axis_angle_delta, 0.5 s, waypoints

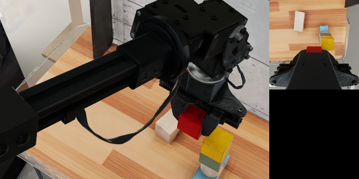R 278 -84 156, 0 0 -100, -6 -100 0, 29. Camera 16 -159 609, 47 28 -83, 52 -86 0

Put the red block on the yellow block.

position: 0.7 -2.8 0.1; rotation: 0.02 0.01 1.00 1.2; gripper: 0.0
